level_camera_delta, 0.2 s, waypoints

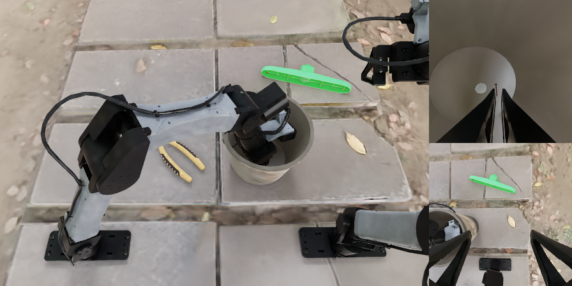R 351 408 367, -2 89 46, 100 1 3, 98. L 137 658 294, 40 91 -13, 40 -30 -86, 13. Camera 712, 1 89 46, 100 -1 0

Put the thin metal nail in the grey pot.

R500500500 L500496500500500500499
